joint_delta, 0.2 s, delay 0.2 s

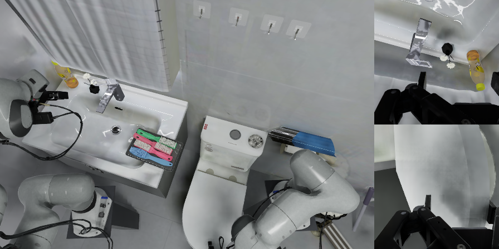R joints 126 96 15 -64 -56 102 86, -220 -98 96, 82 4 -58, -58 5 -81, 67. L joints 1 -63 8 -160 4 126 6, 356 524 817, 49 -1 -87, 0 100 -1, 88. Camera -174 -6 1618, 43 1 -90, -3 -100 -2

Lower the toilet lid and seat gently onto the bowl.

R521484519519516454492499
